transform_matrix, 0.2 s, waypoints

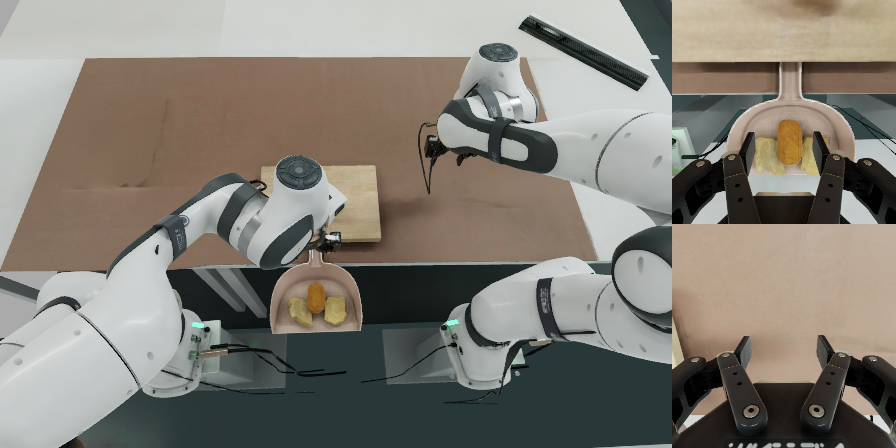R 393 -322 125, 0 -1 -100, 0 -100 1, 68. L 137 37 122, 0 0 -100, 0 -100 0, 59. Camera -168 -1 920, 43 -3 -90, -2 -100 2
right matrix: 1.000 0.004 0.004 0.393 0.004 -1.000 -0.006 -0.322 0.004 0.006 -1.000 0.125; gripper: 0.068
left matrix: 1.000 -0.002 -0.002 0.137 -0.002 -1.000 -0.005 0.037 -0.002 0.005 -1.000 0.122; gripper: 0.059

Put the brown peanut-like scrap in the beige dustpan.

right matrix: 1.000 0.004 0.004 0.393 0.004 -1.000 -0.006 -0.322 0.004 0.006 -1.000 0.126
left matrix: 1.000 -0.003 -0.007 0.151 -0.003 -1.000 0.005 0.037 -0.007 -0.005 -1.000 0.124
